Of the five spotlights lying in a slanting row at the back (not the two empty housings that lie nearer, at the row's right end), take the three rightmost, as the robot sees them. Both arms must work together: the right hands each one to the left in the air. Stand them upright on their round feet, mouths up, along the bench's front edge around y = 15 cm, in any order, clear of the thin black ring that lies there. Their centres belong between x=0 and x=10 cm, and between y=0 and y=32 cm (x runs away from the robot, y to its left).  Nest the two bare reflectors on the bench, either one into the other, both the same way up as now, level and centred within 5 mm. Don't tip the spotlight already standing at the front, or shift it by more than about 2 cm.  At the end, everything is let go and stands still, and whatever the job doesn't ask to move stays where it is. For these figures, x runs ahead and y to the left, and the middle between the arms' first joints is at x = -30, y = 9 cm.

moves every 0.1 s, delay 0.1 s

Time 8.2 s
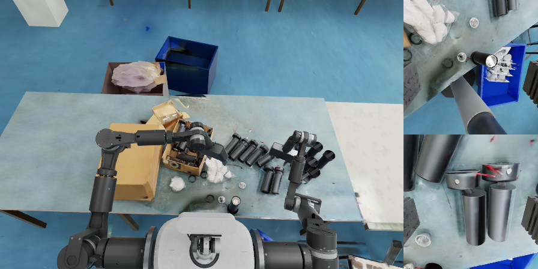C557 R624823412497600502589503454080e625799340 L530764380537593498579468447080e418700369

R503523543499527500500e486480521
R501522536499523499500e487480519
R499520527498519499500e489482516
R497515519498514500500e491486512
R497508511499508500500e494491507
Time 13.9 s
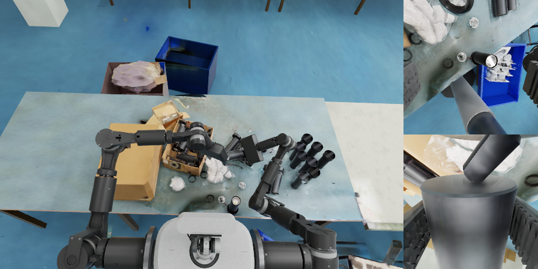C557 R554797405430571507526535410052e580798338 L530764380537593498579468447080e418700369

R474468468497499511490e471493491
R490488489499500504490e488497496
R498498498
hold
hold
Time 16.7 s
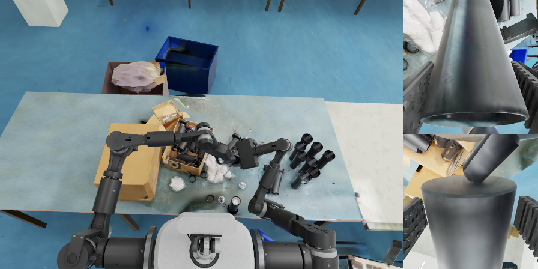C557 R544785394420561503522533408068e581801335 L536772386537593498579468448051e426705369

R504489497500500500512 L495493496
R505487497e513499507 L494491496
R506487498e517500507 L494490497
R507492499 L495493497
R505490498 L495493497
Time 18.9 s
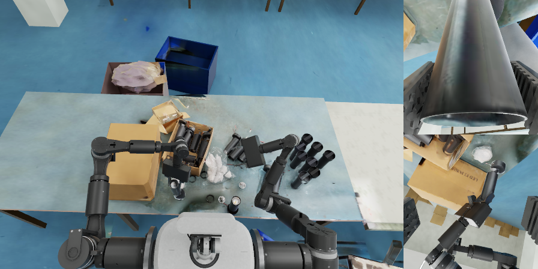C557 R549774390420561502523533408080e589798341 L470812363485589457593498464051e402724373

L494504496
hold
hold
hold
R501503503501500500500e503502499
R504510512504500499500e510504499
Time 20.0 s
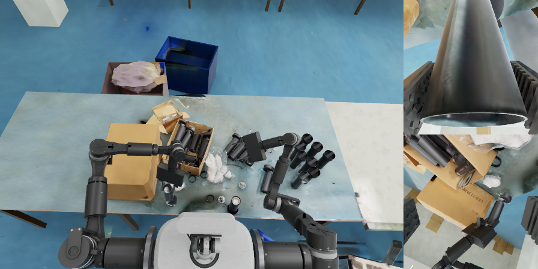C557 R557787407426566513528547417080e603801340 L465815360482587454593500464051e399728373

R550564544513498484500e550506492
R558567540513497482500e550504490
R565567534511496481500e549502489
R568563528509496481500e545499489
R567555522508496482500e540498489
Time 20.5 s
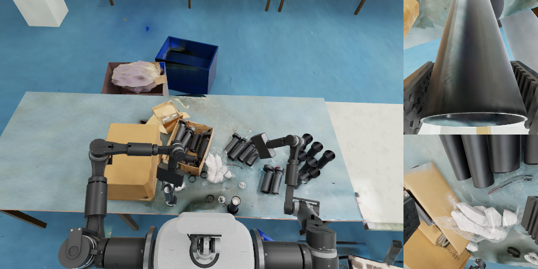C557 R590824431451582529552554433080e629804334 L465815360482587454593500464051e399728373

R560545514506496485500e534497490
R547534508504497488500e525497492
R529520503502498493500e515498495
R511507500e506499499
R503502500
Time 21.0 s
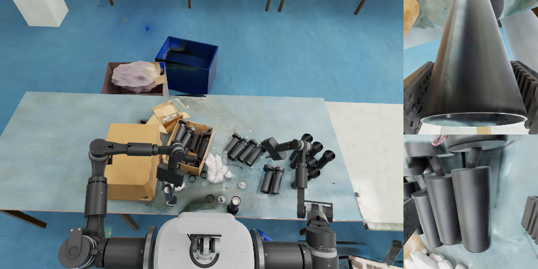C557 R610839436465588533564548440080e641803331 L465815360482587454593500464051e399728373

hold
hold
hold
R497505502500498500478 L500503500
R495510504500496500478 L500506500
R494512505500496500493 L500506500
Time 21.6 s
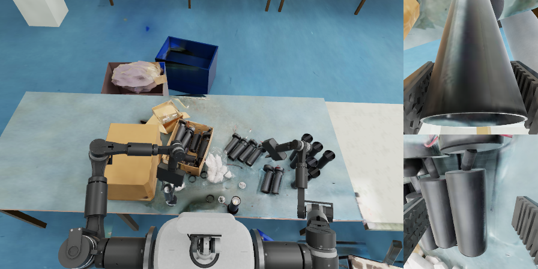C557 R610841436465588532565547441061e641802331 L465816360482587454593501464051e399728373

R494511505500496500500 L500506500
R494511505499496500500 L500506500
R495512505499497500500 L500507500
R495510505500497500500 L500506500
R494510504 L500507499
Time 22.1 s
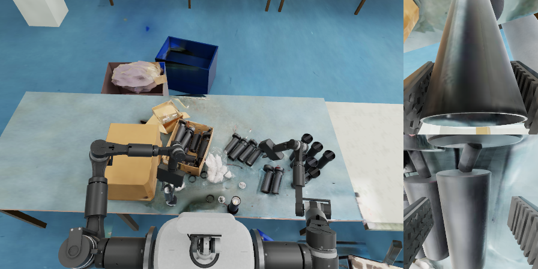C557 R607848438463588529570547446058e638801333 L464819361482587454594501465051e399730373

R494512504 L500508500
R493512503 L500509500
R493512503 L500509499
R494512504 L500509499
R496508502 L500506500
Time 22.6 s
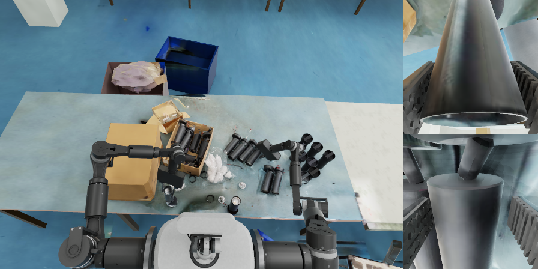C557 R604854441462588529570547447058e635801334 L464823361482587454594501465051e399732373

R497503500 L500503500
R499502500 L500503500
R499502500500500500460 L500502500499500500514
R499501500500500500460 L500501500499500500513
R500500500500500500460 L500500500500500500509
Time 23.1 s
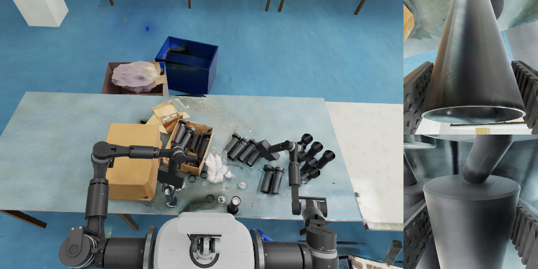C557 R604855441462588529570547446052e634801335 L465825361482587454594500465059e400734373

R500500500500500500460
R500500500500500500460
hold
R500494500 L500495500
R500488500 L500489500
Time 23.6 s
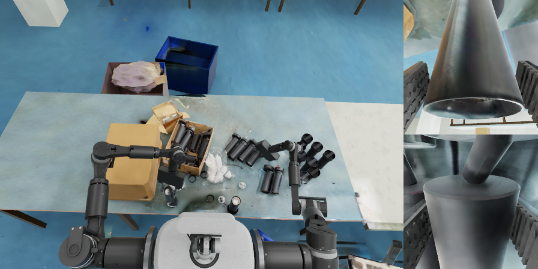C557 R604855441462588528570547446052e634801335 L465825361482587453594500465064e400733373

R500486500 L500487500
R500485501 L500487501
R500486501 L500487500
R500486501 L500486500
R500489501 L500490501
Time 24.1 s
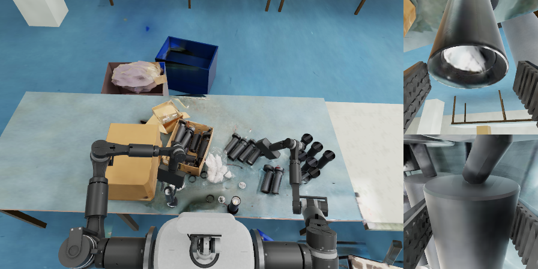C557 R603848441462588528570547446052e635800336 L465818360482587453593500464064e400730373

R501489501 L500490501500499500516
R501487501 L500487500500500500516
R500485501 L500486501
R500487501 L501488501
R500493501 L501494500
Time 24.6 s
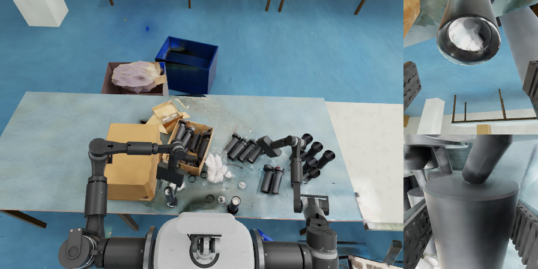C557 R603842441462588528570547446052e636799337 L465812360482587453593500464079e399726373

R501498500
hold
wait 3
L518491511505500495500e504492500
L567466537517501483500e520473500
L616429555527503470500e536453498
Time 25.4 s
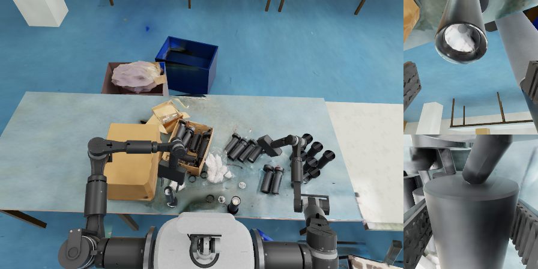C557 R603841441462588528570547447052e636798337 L473808364489591459594496465079e400722373

L640397549531507465500e545443493
L580434523518505481500e528466494
L566439507514506484500e523472493
L566439506513506482500e521474492
L532467499506503492500e512485495
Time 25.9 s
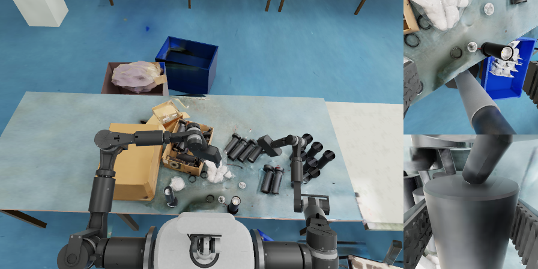C557 R603841441462588528570547447052e636798337 L525769380533594495581469450079e416704370

L505494500
hold
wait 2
R492496498499500502490e496501501
R472485493497501506490e484504502
R448471485495503511490e469508502
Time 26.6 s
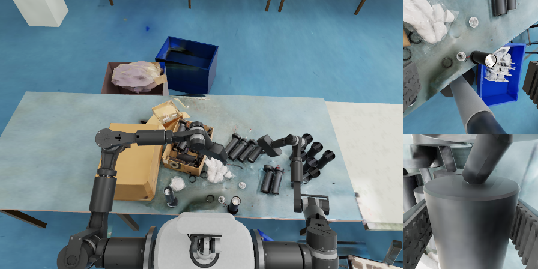C557 R601840440461588527569548445052e634799337 L530764380537593497579467448079e418700369

R431458476492504515490e456510502
R424447466489505518490e445509501
R424439458488506519490e438508498
R431437452486507518490e433505496
R442439448484507518490e432500494
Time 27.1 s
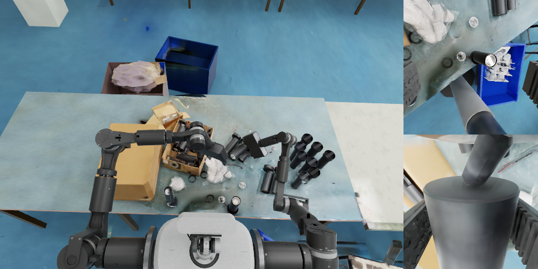C557 R566813423438577516546552428052e610802339 L530764380537593497579467448079e418700369

R453443447484507516490e436496492
R464452450484507513490e442494491
R474461456486505511490e451492491
R483472466489504508490e464493492
R490484481494502505490e479495495
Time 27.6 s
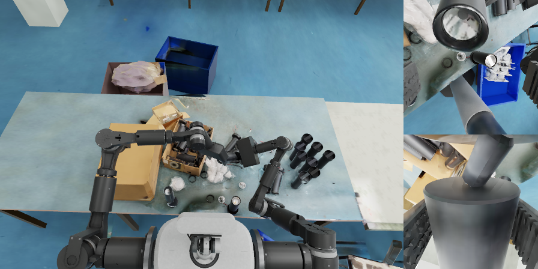C557 R546788397422563504525536410052e581800336 L530764380537593498579467448079e418700369

R496494493e491498498
hold
hold
hold
hold
L504504503500500500488
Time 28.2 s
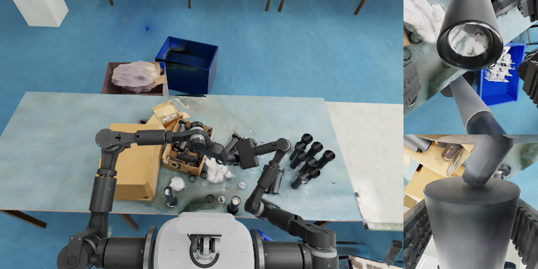C557 R545785394420560503523534409052e577799335 L530764380537593498579467448079e419700369

L507508506500500500488
Re515506500 L508511505
Re520508500 L507511506
R502503500 L507510506
L508510506
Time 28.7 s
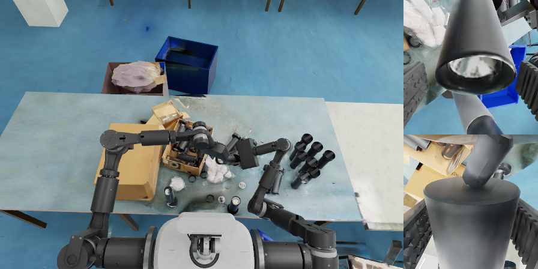C557 R544785393420560502523534409052e581801335 L533768383537593498579467448068e422703369

L508511506
Re517505501 L507509505
Re521506501 L505506502
R503503500 L503504500
L501502500500500500460
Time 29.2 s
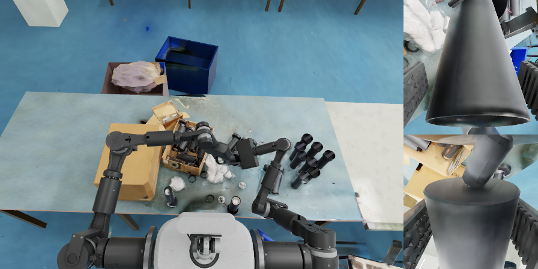C557 R544785394420560503523534409052e586803335 L536772386537593498579467448068e425705369

L500501500500500500460
L500500500500500500460
L500500500500500500460
L500500500500500500460
R500500500500500500517
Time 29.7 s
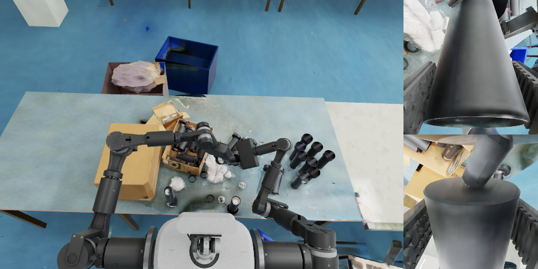C557 R545785394420560503523534409052e586803335 L536772386537593498579467448051e426706369

R500500500500500500517
R500500500500500500513
hold
hold
hold
R502495499500500500512 L498496498
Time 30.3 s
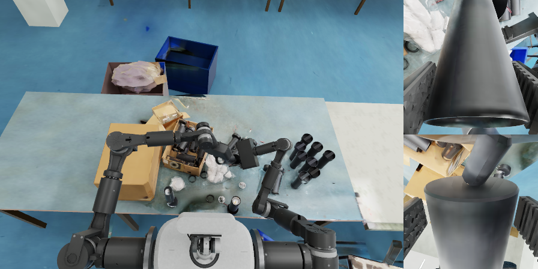C557 R545785394420560503523534409068e587803335 L536772386537593498579467448051e426705369

R505489498500500500512 L495493496
R506487498e512497507 L494491496
R505487498e515498507 L494490497
R506492498 L496492497
R505490498 L495493497
